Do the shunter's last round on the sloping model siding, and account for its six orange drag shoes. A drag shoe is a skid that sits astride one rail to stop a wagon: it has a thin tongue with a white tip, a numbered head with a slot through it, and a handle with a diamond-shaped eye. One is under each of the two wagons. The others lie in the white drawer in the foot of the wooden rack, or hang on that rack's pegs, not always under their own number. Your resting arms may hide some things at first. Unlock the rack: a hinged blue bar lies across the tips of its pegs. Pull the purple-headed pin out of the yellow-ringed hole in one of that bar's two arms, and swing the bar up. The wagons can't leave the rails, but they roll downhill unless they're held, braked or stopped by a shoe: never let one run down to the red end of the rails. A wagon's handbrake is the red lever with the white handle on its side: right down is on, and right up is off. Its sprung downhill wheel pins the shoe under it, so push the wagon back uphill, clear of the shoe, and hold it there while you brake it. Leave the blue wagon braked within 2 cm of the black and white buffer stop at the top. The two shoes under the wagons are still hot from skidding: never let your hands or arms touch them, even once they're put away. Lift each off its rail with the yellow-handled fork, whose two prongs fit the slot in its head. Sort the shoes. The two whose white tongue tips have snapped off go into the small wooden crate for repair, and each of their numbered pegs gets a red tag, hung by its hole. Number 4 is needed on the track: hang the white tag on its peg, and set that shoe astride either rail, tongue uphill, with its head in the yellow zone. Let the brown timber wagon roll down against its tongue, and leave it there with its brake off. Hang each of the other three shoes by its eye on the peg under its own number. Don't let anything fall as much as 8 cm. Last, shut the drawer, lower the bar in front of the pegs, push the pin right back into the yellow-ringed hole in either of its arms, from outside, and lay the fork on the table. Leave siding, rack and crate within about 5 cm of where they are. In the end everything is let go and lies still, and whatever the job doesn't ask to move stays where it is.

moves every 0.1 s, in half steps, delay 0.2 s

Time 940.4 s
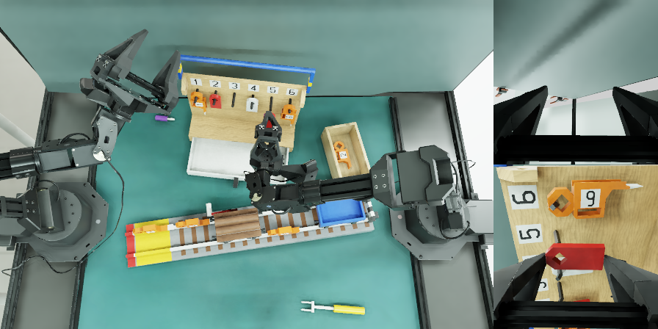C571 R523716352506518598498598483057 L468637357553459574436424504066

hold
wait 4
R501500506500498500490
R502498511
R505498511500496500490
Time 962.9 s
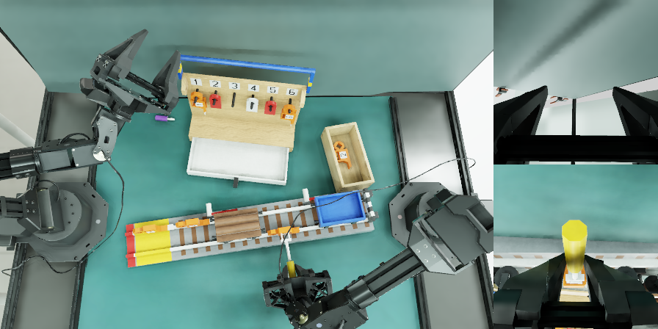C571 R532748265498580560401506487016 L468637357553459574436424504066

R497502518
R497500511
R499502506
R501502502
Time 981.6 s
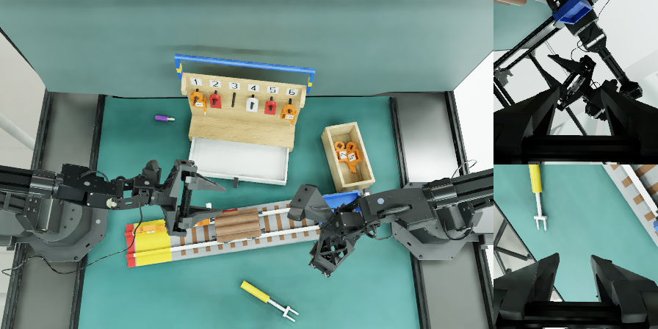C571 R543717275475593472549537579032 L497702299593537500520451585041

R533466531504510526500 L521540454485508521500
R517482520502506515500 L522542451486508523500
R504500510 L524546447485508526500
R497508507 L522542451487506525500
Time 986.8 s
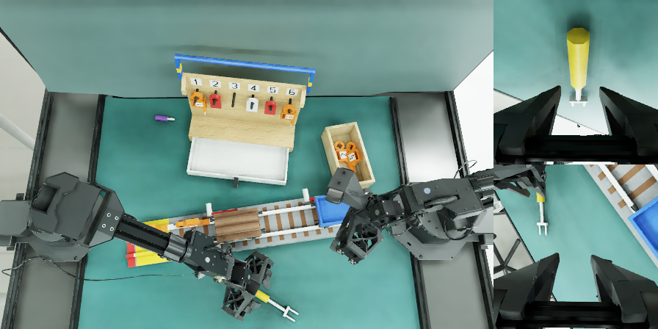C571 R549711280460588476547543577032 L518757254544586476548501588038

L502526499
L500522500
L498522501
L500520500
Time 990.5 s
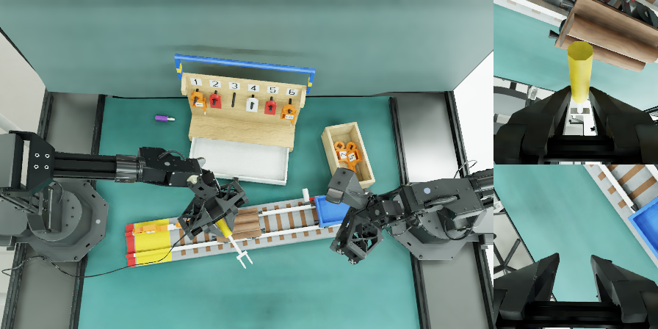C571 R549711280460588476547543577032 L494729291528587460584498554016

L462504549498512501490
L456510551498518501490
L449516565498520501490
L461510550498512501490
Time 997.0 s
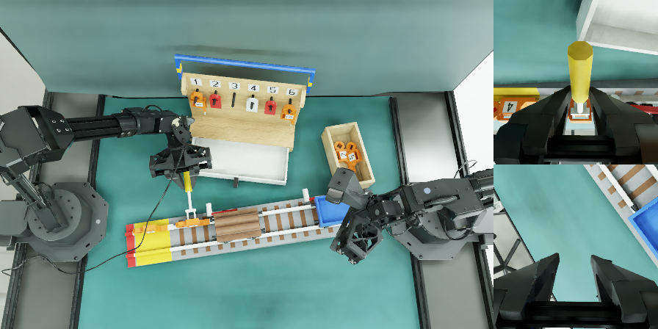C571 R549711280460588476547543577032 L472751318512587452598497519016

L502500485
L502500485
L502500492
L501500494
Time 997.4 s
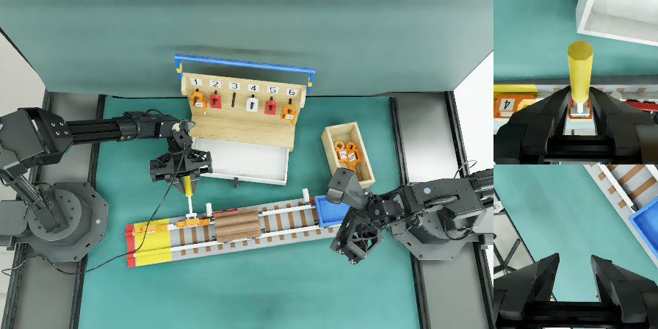C571 R549711280460588476547543577032 L472751315512587452598497518016

hold
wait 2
L500492500
L501484502
L493478500
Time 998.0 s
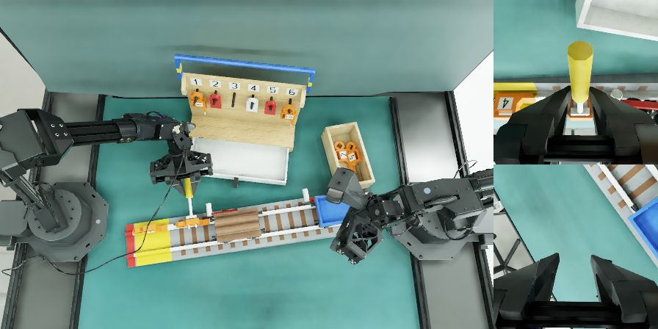C571 R549711280460588476547543577032 L472750314512587452598497519016

L486474500
L483462499
L480452498
L488458503
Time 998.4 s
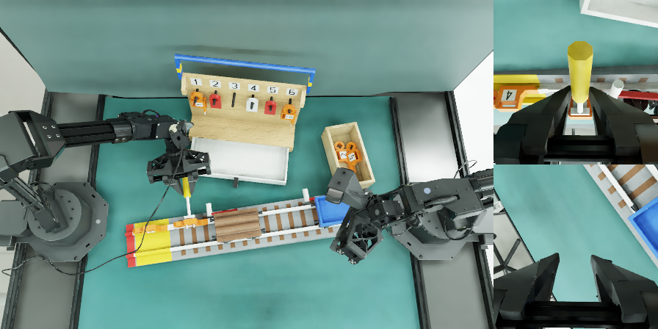C571 R549711280460588476547543577032 L470745313512587452598496518016

L493472504
L500480507
L503478508
L504476510
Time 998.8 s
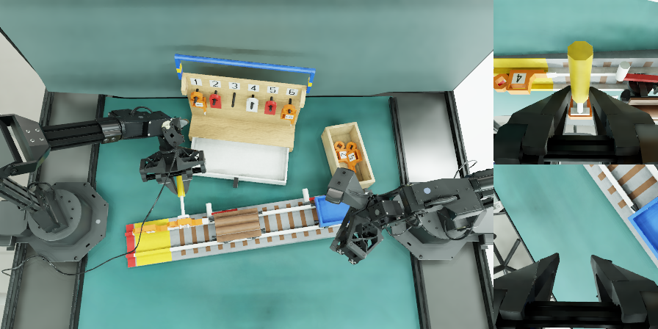C571 R549711280460588476547543577032 L468740312511587451598498518016

L504476510
L505476508
L506476510502496499490
L507476512500492500490
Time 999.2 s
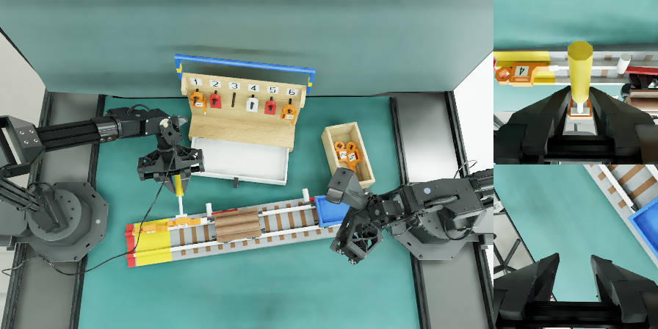C571 R549711280460588476547543577032 L468737312511587451598498518016

L508476514498488504490
L508476514497486507490
L510474513497486507490
L512474516495476510490
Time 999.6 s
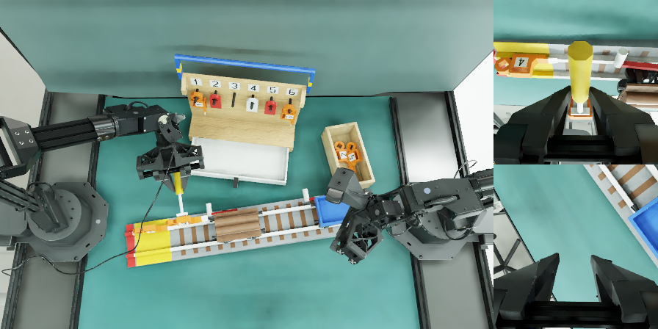C571 R549711280460588476547543577032 L468734313511586451597501524016

L516472518492468514490
L517474520488462515490
L518474517486462516490
L518480517483462518490
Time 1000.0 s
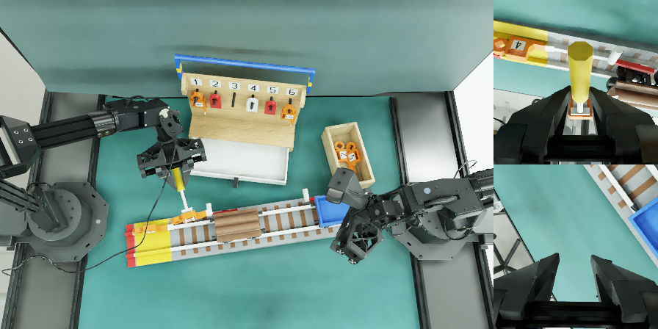C571 R549711280460588475547543577032 L469730314513585449591510540016

L518482517483462518490
L519488519480462517490
L519488519482462516490
L519490519482462516490
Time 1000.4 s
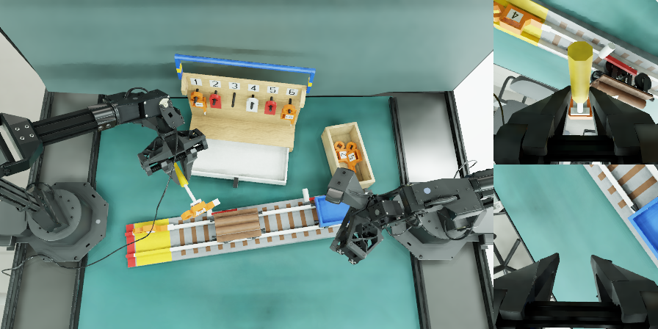C571 R549711280460588475547543577032 L471726316516582445578524558016

L519490519482462516490
L518492517479462515490
L519492519479460515490
L518494517478460514490
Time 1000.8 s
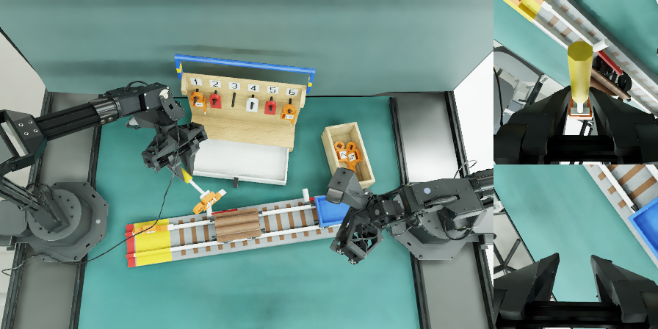C571 R549711280460588475547543577032 L473725318521577441559538571016

L521496518478462514490
L519496516477462512490
L519498519478460509490
L519500519475460509490
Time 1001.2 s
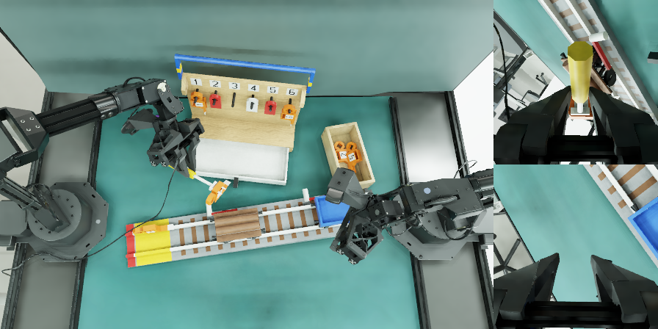C571 R549711280460588475547543577032 L475723320529572437538551577016

L515502517473460510490
L514504515472460508490
L516504514473460505490
L514506515473458505490
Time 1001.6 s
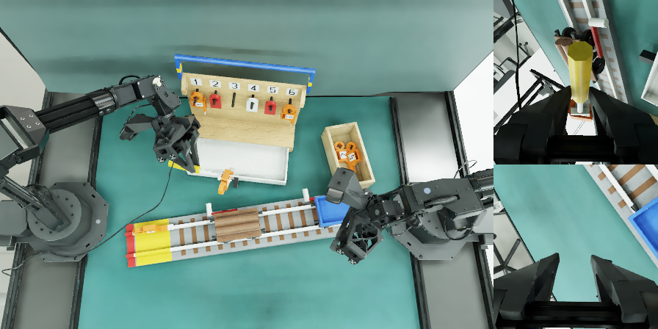C571 R549711280460588475547543577032 L477722322543565437514564575016

L515504517472458504490
L515502517472460501490
L515500517473460498490
L515500517473458498490
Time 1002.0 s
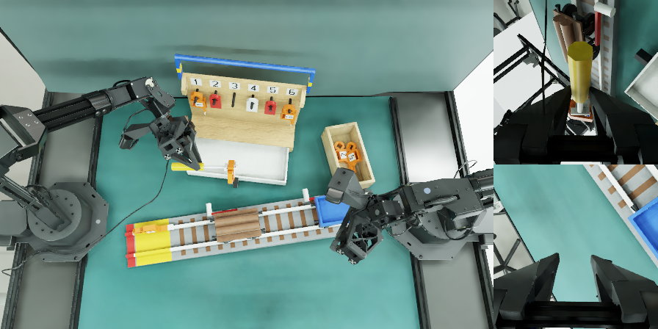C571 R549711280460588475547543577032 L480723323556556439496575566016

L515498517474458495490
L515496517472458494490
L515496517474458493490
L516498518474458493490
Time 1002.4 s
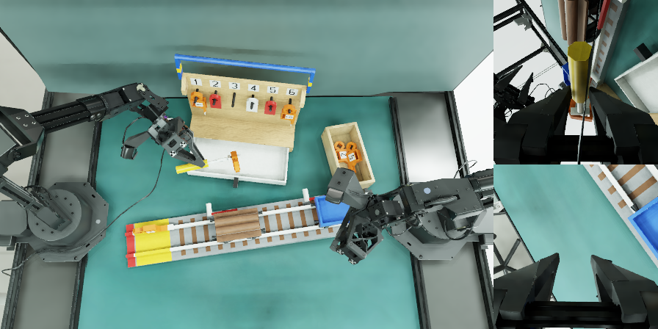C571 R549711280460588475547543577032 L482723324569548446485583554016

L516498518475458490490
L514496519474458488490
L513498520475458487490
L514496519477458486490
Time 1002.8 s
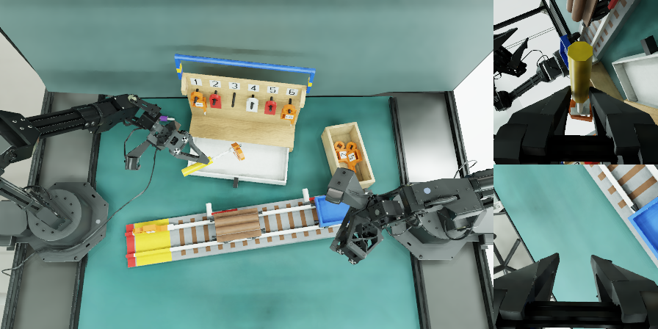C571 R549711280460588475547543577032 L485723326585536460478591535016

L514498519477458486490
L514498515477460486490
L516496514477460486490
L514496515476460484490
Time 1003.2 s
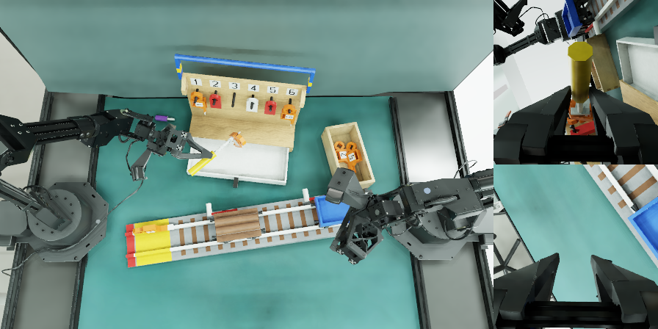C571 R549711280460588475547543577032 L488722329595525479479596519016

L514496515476460484490
L512496516478460483490
L511500517478460483490
L511502517478460483490
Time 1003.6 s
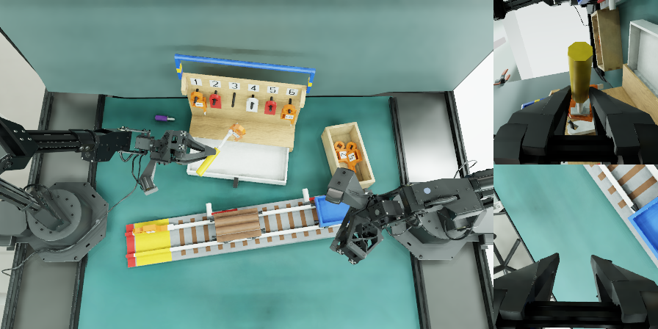C571 R549711280460588475547543577032 L491721330599515497485599505016

L511504517479460482490
L507508519483470487490
L505510520489480493490
L501512525492486495490
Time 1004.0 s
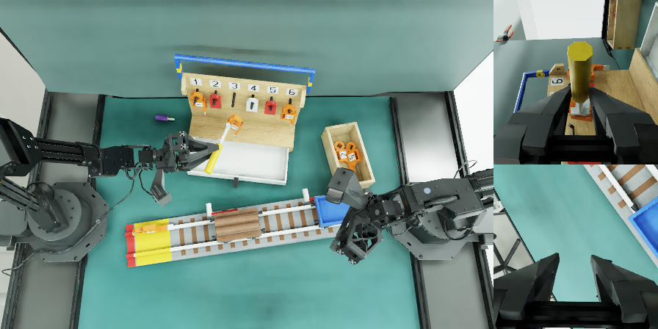C571 R549711280460588475547543577032 L493719333598506518496600492016

L504512521495490496490
L504510518495492496490
L505508511
L506506506
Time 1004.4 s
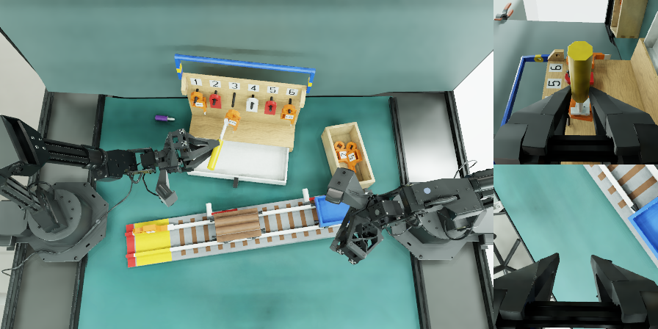C571 R549711280460588475547543577032 L493720336597505525498599489016

L506504506
L507504503
L505504504
L508502505
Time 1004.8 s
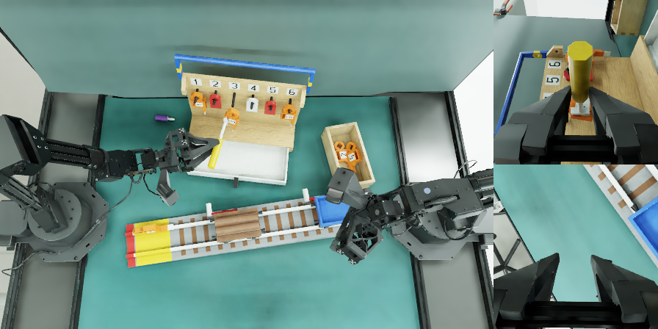C571 R549711280460588475547543577032 L493720336597504525498599489016

L505504504
L504500502
hold
hold
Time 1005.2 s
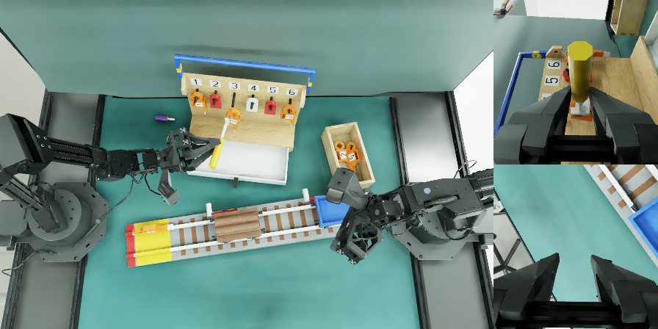C571 R549711280460588475547543577032 L494721337597504525499599489016

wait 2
L497498507
L495498510
L492496514501498502490
L492498514
L495496508
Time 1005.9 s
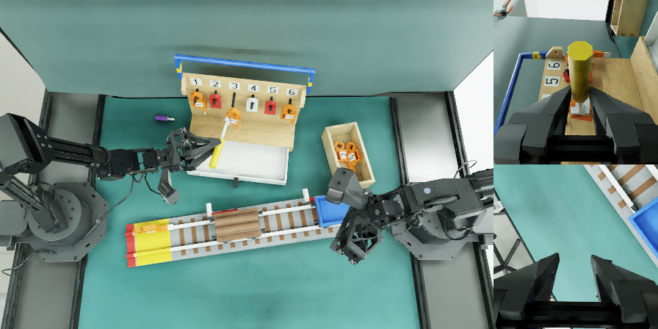C571 R549711280460588475547543577032 L493721338597505525498599489016

L498494504
L498492504
L498492504
L498492504
L498492504
L498494501
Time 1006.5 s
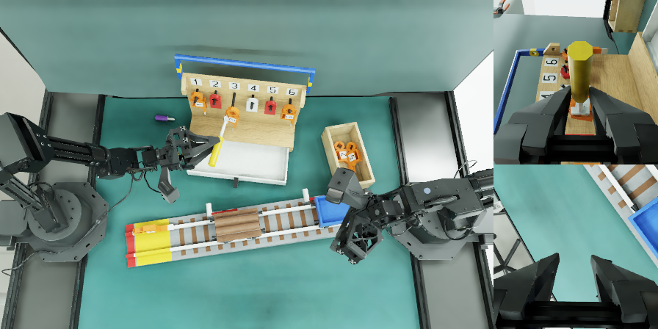C571 R549711280460588475547543577032 L493721338597505526497599489016

hold
hold
hold
hold
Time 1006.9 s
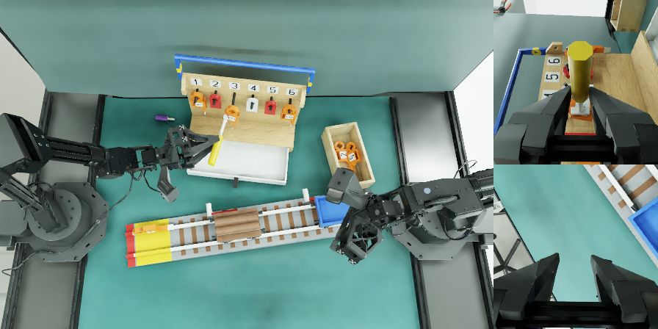C571 R549711280460588475547543577032 L493720339597505526498599489016

hold
L500502507
L501502513
L501502513
L502506511
L503510512
L502512511
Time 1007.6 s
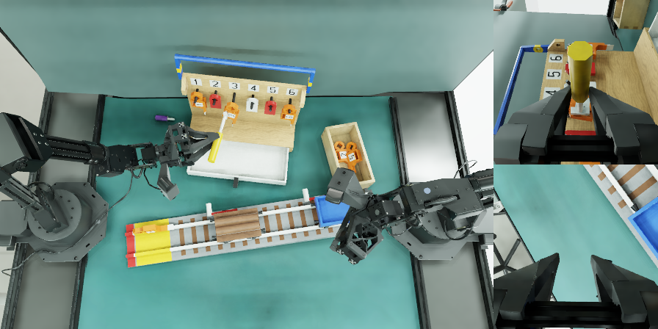C571 R549711280460588475547543577032 L493719340596504526499599490016

L501512513
L502512515
L501512513
L502512515
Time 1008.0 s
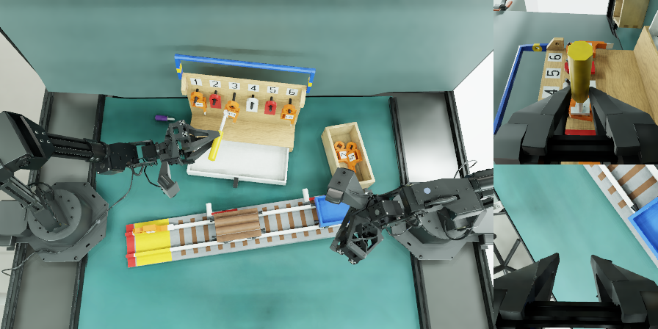C571 R549711280460588475547543577032 L493720342597504526498599490016

L503510520
L502510518
L500500500500500500490
L500500500
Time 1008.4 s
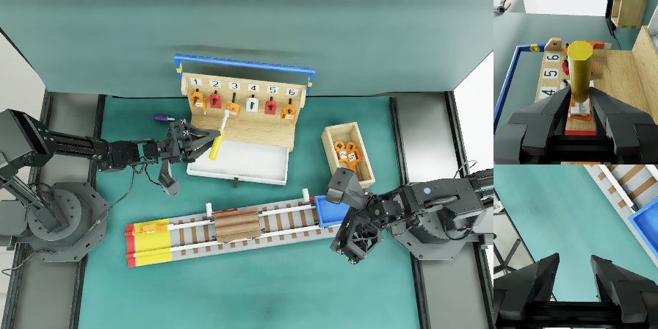C571 R549711280460588475547543577032 L494721342597505524498599490016

hold
hold
L496502500
L491502501
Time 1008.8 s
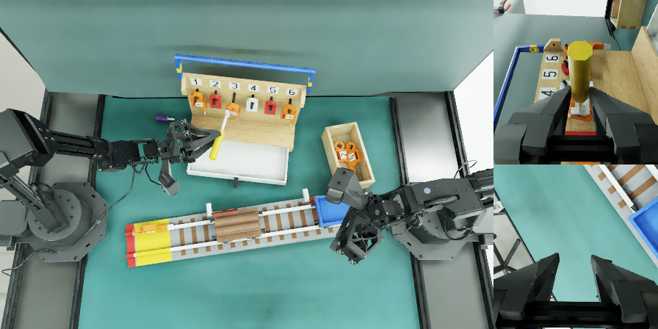C571 R549711280460588475547543577032 L494721342597505524498599490016

L493502500
L493500500
L493504500
L493502500
L494504499
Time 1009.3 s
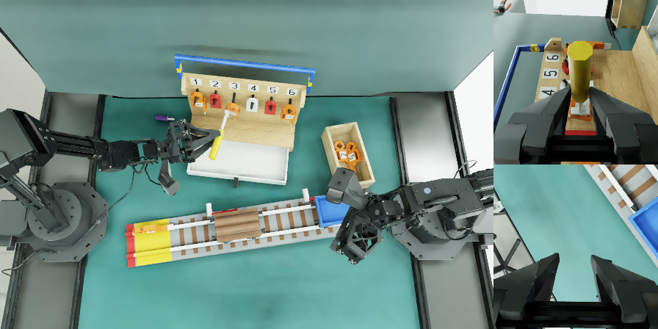C571 R549711280460588475547543577032 L493721342597504524498599490016

L496504500
L496504498
L497504499
hold
hold
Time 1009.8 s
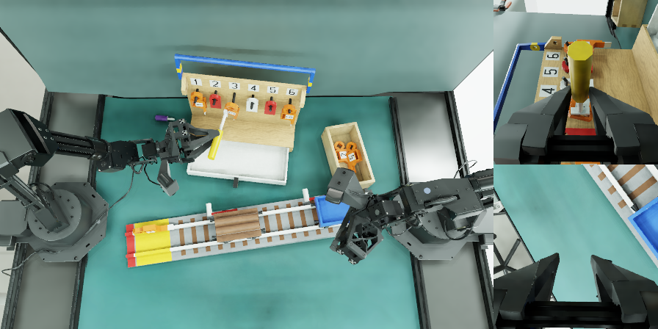C571 R549711280460588475547543577032 L493721343597504525498599489016

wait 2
L504502502
L505504508498498501490
L506504513
L506506517
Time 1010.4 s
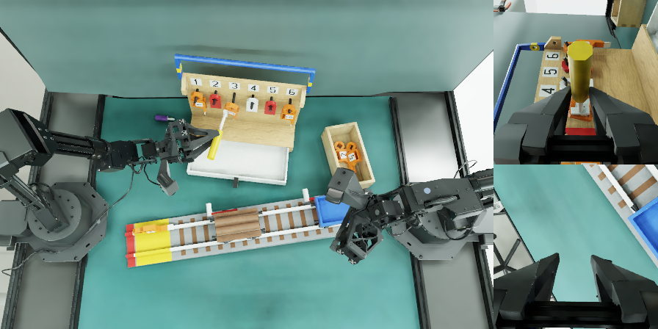C571 R549711280460588475547543577032 L493721342597504525498599490016

L508508521
L507510522
L504506518
L504506514
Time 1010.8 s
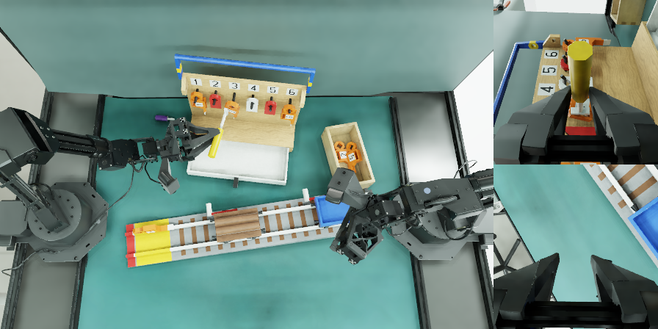C571 R549711280460588475547543577032 L493722345597505525498599490016

L506502506
L506504506
L504502507
L504502507
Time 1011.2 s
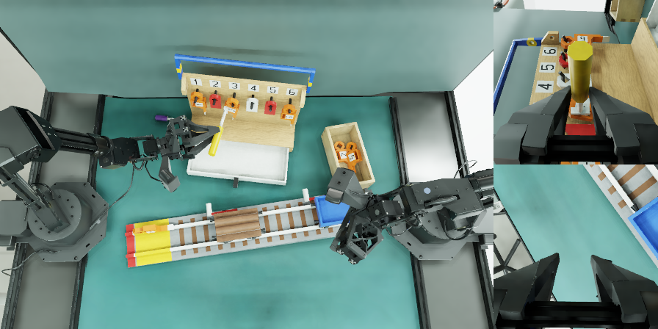C571 R549711280460588475547543577032 L493722345597505525498599490016

L503500505
L502500503
hold
hold
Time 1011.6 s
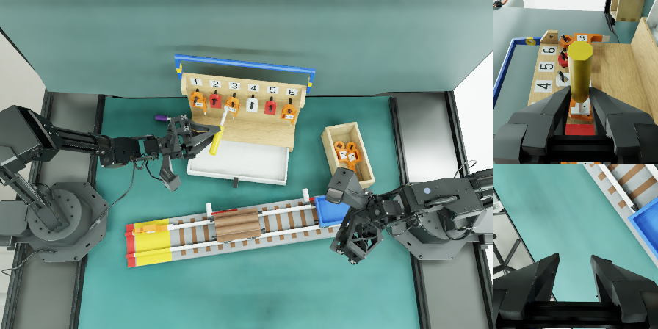C571 R549711280460588475547543577032 L493723346597505526498599489016

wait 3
L500504500
L500506500
L499506494
L497504488
L495502480
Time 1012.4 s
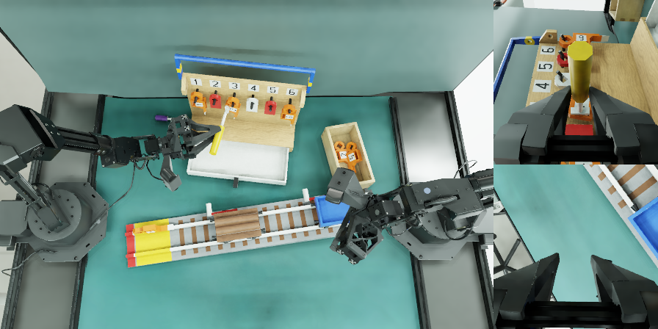C571 R549711280460588475547543577032 L494723346597505526498599489016

L493506474
L492502472
L491498470
L488498470
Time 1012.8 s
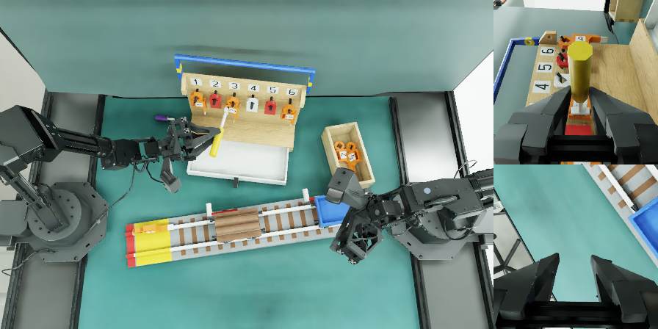C571 R549711280460588475547543577032 L493723344596505526498599489016

L489500471
L490500473
L490500473
L490498473
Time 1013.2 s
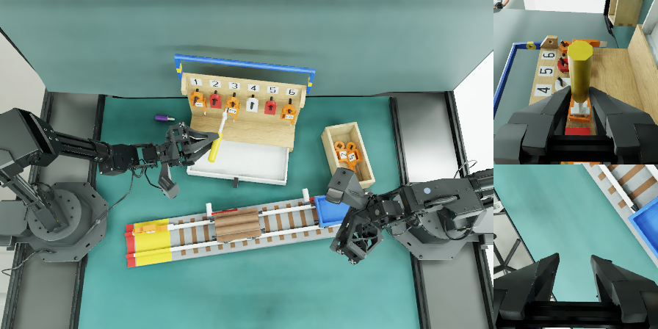C571 R549711280460588475547543577032 L492723341596504526498599489016

L490500473
L491500478
L494496483
L494496490
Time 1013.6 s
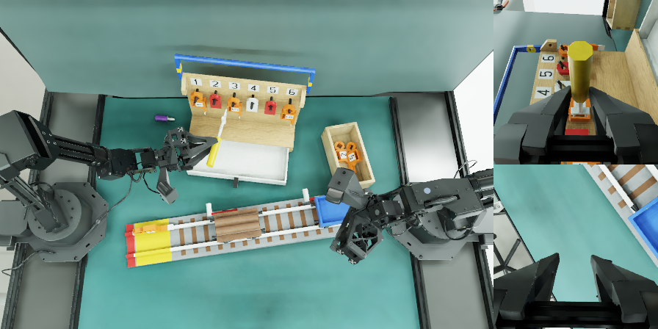C571 R549711280460588475547543577032 L492724338596505526498599488016

L495496492
L495498492
L495498492
L497498492
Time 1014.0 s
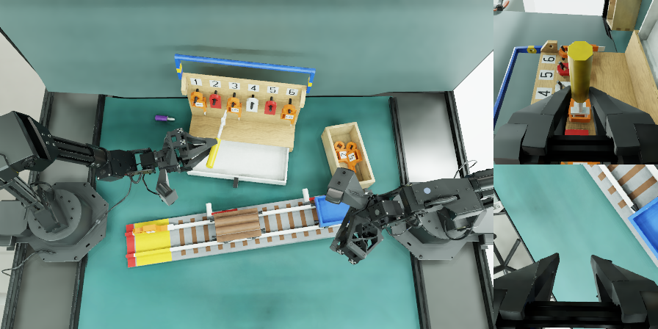C571 R549711280460588475547543577032 L491723338596505526498599489016

L499498494
L500498496
hold
hold
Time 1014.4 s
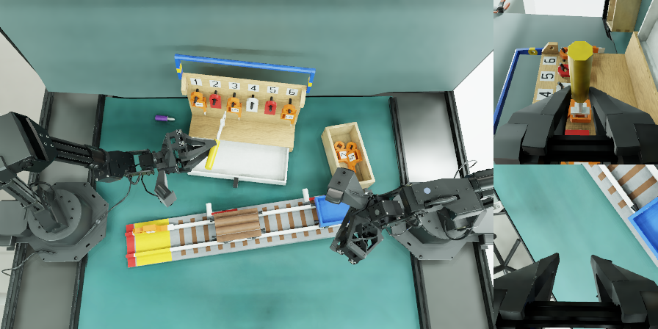C571 R549711280460588475547543577032 L491723337596505526498599489016

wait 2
L482514478505500516490
L464524457510500531490
L470520462507500526490
L467524469506502529490
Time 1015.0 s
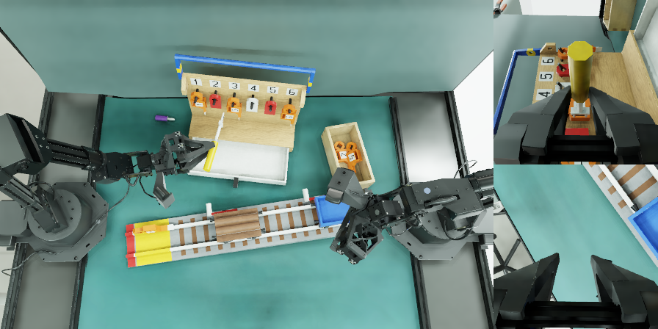C571 R549711280460588475547543577032 L488725334596512526490599493016

L457530473509500537490
L448534473512500542490
L446538474511502545490
L445540487512502546490
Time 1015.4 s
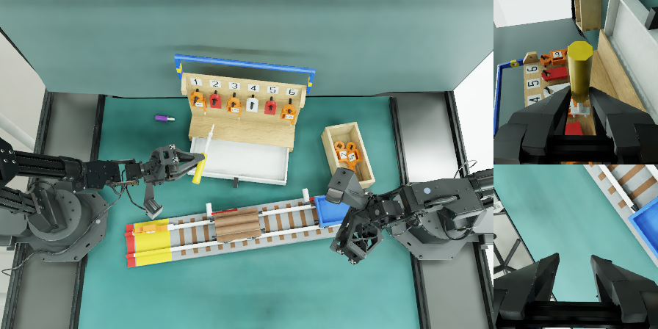C571 R549711280460588475547543577032 L479730328591532527467594500016

L443540495512500546490
L441540504512500546490
L443540507511500548490
L442540513512500549490
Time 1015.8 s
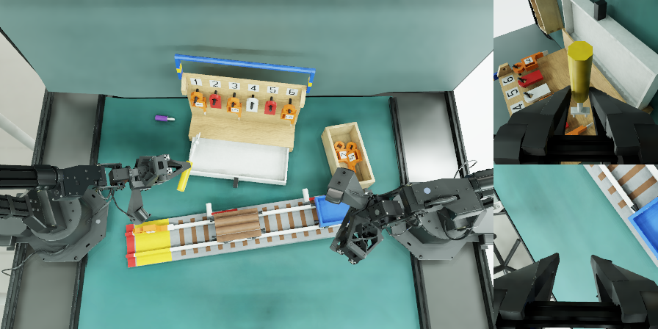C571 R549711280460588475547543577032 L469735327582550529446584507016

L442538517513502548490
L444536523512500546490
L447532528514500545490
L448530530514500545490
